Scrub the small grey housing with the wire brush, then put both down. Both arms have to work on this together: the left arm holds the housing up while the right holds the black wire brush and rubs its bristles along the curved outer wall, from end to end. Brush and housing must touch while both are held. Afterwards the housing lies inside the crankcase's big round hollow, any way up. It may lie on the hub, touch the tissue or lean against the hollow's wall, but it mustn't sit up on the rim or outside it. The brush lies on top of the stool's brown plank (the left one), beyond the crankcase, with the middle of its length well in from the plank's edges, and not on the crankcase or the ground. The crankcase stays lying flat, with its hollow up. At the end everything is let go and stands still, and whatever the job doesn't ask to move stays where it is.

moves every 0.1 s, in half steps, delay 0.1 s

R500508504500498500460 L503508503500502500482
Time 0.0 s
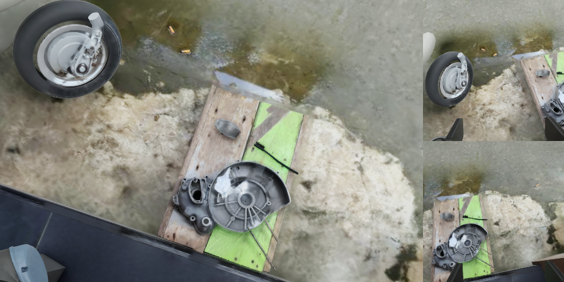C576 R555628224522587543589501454087 L399626306523587545587502451087

R502516510498496501460 L509516505502506499482
R503538525496488500460 L520542511504512498482
R506560537492482501490 L532564517506520499490
R508592558489474500460 L547598527510530498500
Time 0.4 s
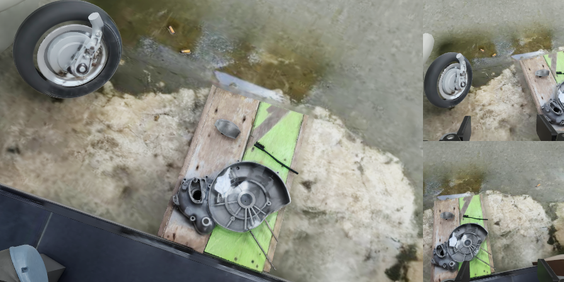C576 R556630225521588543590500456067 L400628306524586545586503449071

R509618575485466500460 L561626534513540499500
R513646593483458501472 L576654543516548497500
R514666604480452500472 L587676547518554496500
R515680612478448501481 L592688549518558496500
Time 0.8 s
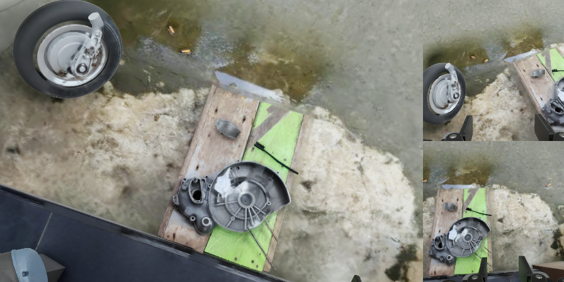C576 R557643233516590541595498468030 L407642310531584545577505437069

R517688615477446502495 L596696549518560496500
R517692615477446502500 L598698548518560496500
R518694617477446502500 L598700548520562495500
R518694617477446502500 L598702548520562495500
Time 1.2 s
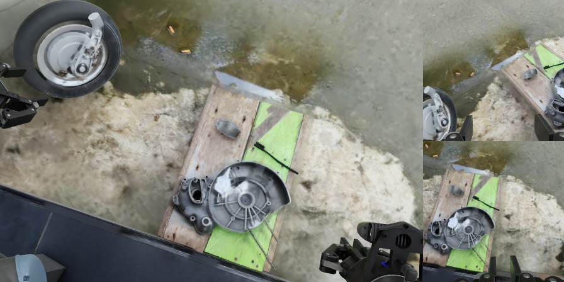C576 R559665247507594534599497489019 L418664317543580542560509420069

R518696617477444502500 L598702548520562495500
R518692619478444501500 L600702547520562495500
R518692619478444501500 L600702547520562495500
R517694620478444501500 L599702545520562495500
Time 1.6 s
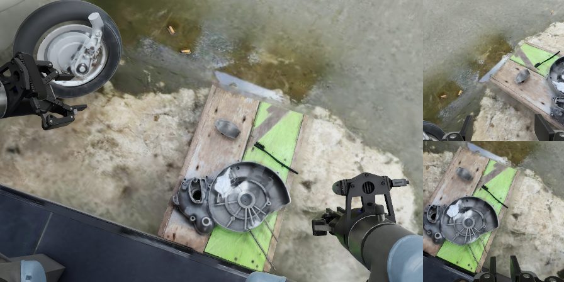C576 R561688261499597525599497513019 L429689324555576535538515409069

R517694620477444502500 L599704545520562495500
R517694620477444502500 L597704546520562495500
R517694620477444502500 L596702549520560495500
R517694620477444502500 L596704549520560495500
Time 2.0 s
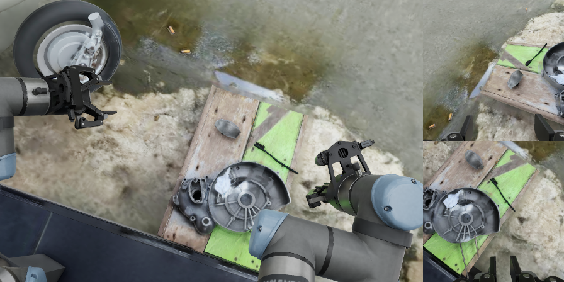C576 R563711276494599515593500536019 L441713329564572526514522404069

R517694620477444502500 L596704549520560495500
R517694620477444502500 L597704551520562495500
R518694619477444502500 L599706550520562495500
R518696617477446502500 L599706550520562495500
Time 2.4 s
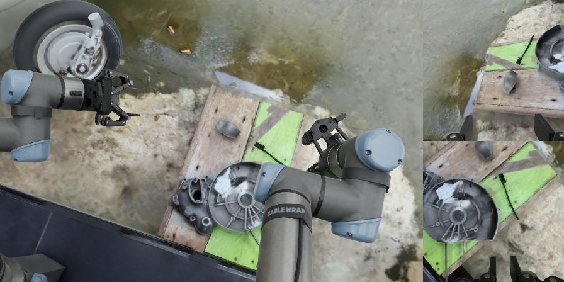C576 R565734290491600504583505556019 L452737336570570515490530405069

R517698615477446502500 L598706548520562495500
R514700605478448501500 L601706544520560495500
R512704595480452500500 L604704541518558496500
R508702576482458499500 L608696535515550495500
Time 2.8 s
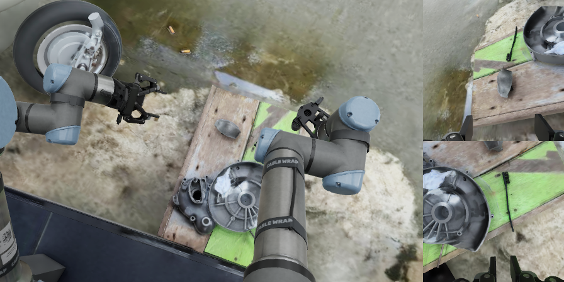C576 R567757304491599492568512572019 L464761342573568502467538414069

R505702559485466500500 L611686527514544496500
R500700533489474500500 L618674515510534498500
R498700514492482501500 L627666504508526499500
R494688496496488500500 L627650495505516498500
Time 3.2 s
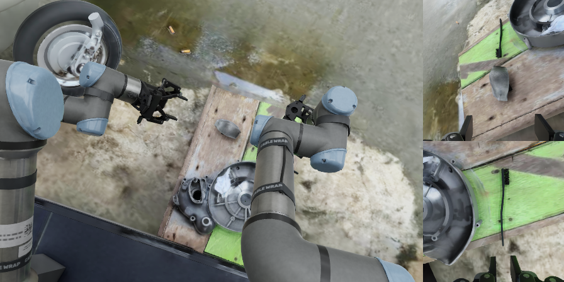C576 R568781312493599485557517581019 L477783346574567492452544424069

R492676486498494501500 L627636489504510498500
R490652483 L612614487
R492630482 L598596484
R493598485 L575572486
